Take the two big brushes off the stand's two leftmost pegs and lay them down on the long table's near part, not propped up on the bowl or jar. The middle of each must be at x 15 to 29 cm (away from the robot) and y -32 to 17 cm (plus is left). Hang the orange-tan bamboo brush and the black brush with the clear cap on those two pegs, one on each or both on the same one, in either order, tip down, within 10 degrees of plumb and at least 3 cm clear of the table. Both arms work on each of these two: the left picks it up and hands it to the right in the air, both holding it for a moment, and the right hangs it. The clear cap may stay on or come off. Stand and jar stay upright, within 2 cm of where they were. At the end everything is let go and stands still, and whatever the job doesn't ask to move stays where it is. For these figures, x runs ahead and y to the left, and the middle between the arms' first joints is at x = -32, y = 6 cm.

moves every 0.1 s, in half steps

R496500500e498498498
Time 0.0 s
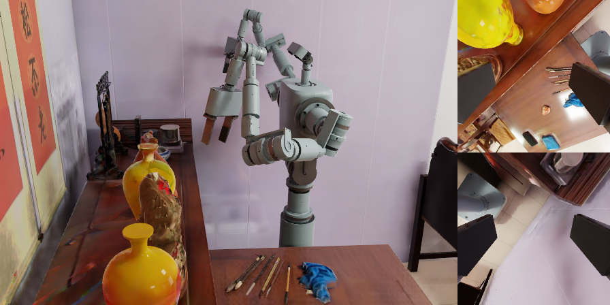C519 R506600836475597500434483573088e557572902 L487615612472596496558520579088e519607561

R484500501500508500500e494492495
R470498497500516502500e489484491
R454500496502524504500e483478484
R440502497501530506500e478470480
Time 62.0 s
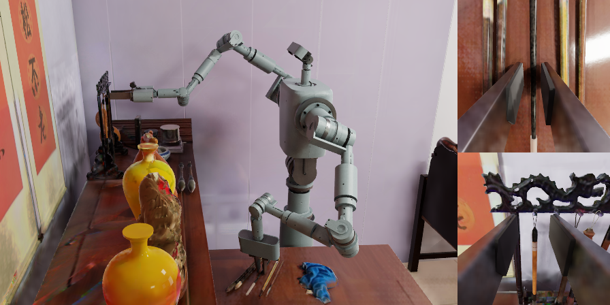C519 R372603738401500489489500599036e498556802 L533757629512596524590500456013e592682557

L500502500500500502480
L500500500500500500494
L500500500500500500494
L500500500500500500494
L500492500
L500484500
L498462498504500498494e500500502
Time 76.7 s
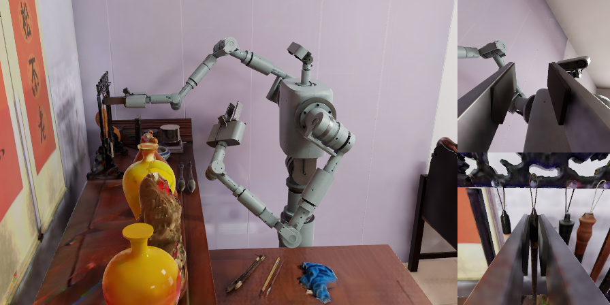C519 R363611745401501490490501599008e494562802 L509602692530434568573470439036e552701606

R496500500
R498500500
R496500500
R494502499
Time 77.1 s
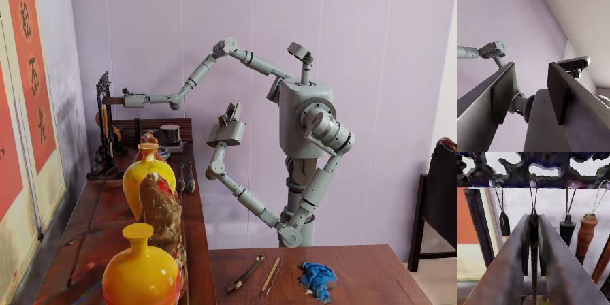C519 R362611745401501490490501599008e494563802 L509602692530434568573470439036e552701606

R496500500
R496500500
R496500500
R496500500
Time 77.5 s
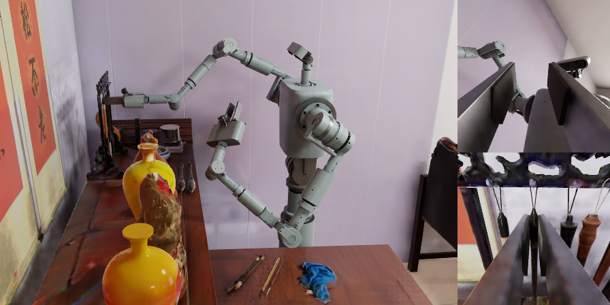C519 R361611745401501490490501599008e493563802 L509602692530434568573470439036e552701606

R494500497
R496500500
R498500500
hold
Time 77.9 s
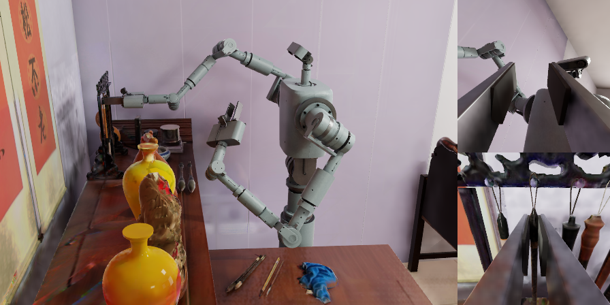C519 R360611745401501490490501599008e493564802 L509602692530434568573470439036e552701606

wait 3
R500504500
R500508500
R500506500500500500514
R500502500500500500513
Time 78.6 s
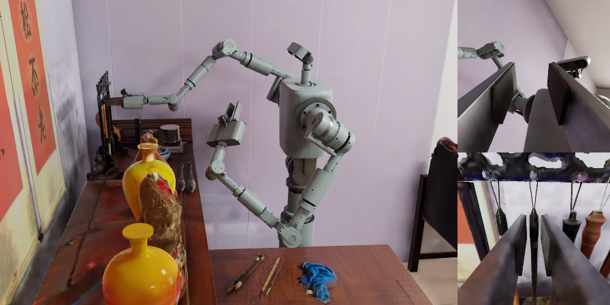C519 R360612745401501490490500599018e493564802 L509602692530434568573470439036e552701606

hold
hold
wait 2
R508494501
R516490501
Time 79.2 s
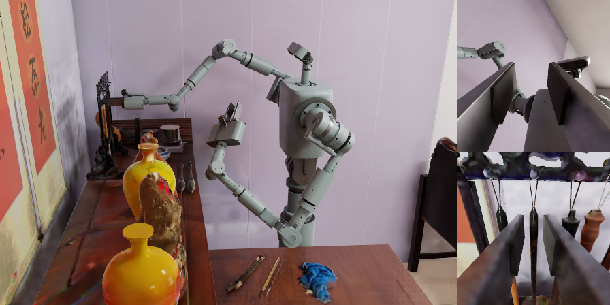C519 R361613745401501490490500599021e493564802 L509602692530434568573470439036e552701606

R538472503500500500509
R556456505500500500509
R550454504500500502509
R540464506500500502506
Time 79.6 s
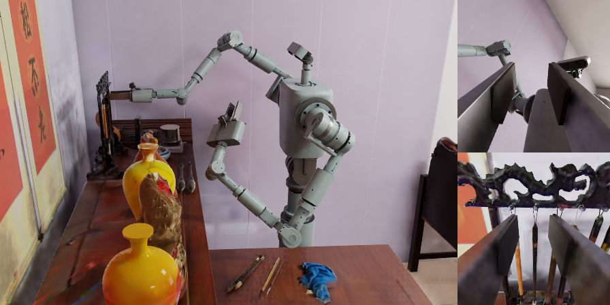C519 R371605746401500490490500599035e499554803 L509602692530434568573470439036e552701606

R520482504
R504494500
hold
hold
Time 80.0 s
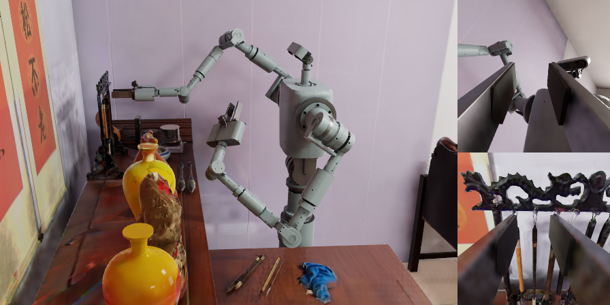C519 R373603746401500490490500599036e501552804 L509602692530434568573470439036e552701606

hold
hold
hold
hold
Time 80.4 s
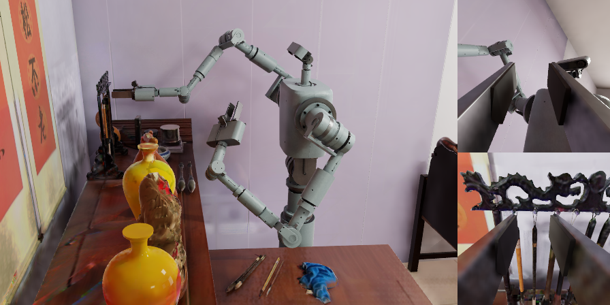C519 R373603746401500490490500599036e501552804 L509602692530434568573470439036e552701606

hold
hold
hold
hold
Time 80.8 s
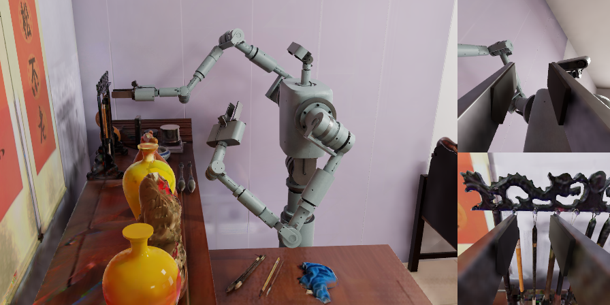C519 R373603746401500490490500599036e501552804 L509602692530434568573470439036e552701606

hold
hold
hold
hold
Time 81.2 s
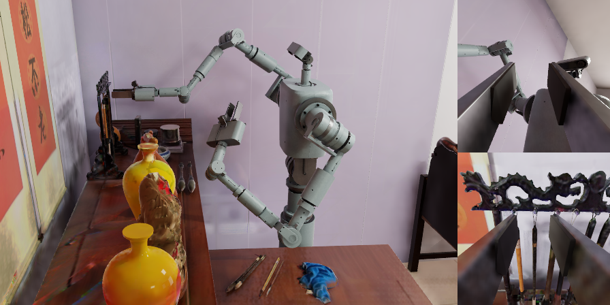C519 R373603746401500490490500599036e501552804 L509602692530434568573470439036e552701606

done
